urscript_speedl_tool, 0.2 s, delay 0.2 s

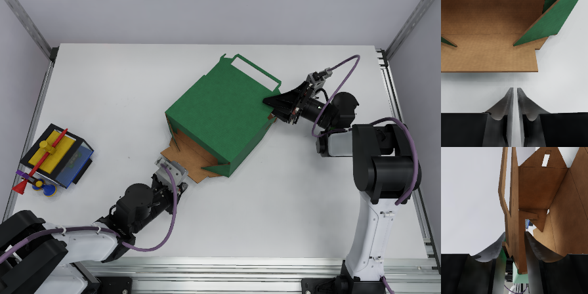R 135 732 469, -86 0 51, 3 100 4, 22. L -98 821 259, 58 41 70, 77 0 -64, 0. Camera 860, 0 91 42, 100 0 0

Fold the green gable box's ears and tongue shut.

speedl(in_tool([0.001, 0.002, 0.000, 0.00, 0.00, 0.00]), a=5) # right
rq_move(192) # right
speedl(in_tool([0.000, 0.000, 0.000, 0.00, 0.00, 0.00]), a=5) # left
rq_move(255) # left
